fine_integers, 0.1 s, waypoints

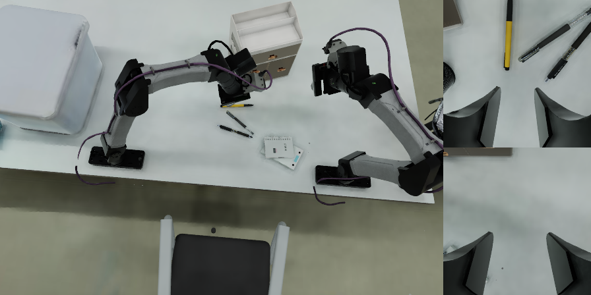R 269 -292 211, 69 21 -70, 35 -93 7, 67. L 233 20 120, 16 -32 -93, -97 -20 -9, 42. Camera -301 20 1036, 35 1 -94, 8 -100 2
26896,-29168,21150,-27709,-5415,-11898,6656,23288,1985,11981,22737,-18787,4992,4234

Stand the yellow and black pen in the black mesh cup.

24516,-30431,19951,-28435,-5793,-10497,6644,26841,-5366,7725,22021,-19720,5454,4219
